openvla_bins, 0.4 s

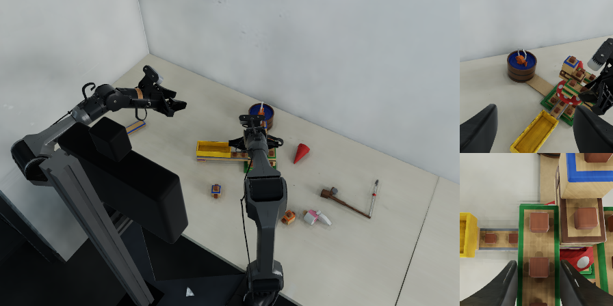R 80 -22 1323, 3 12 99, 100 4 -4, 31. L -164 -165 1172, 73 -6 68, 57 60 -56, 57. Camera 1176, -1 -61 -79

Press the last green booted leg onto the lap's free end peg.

129 130 133 125 129 130 0 128 128 128 128 128 128 151
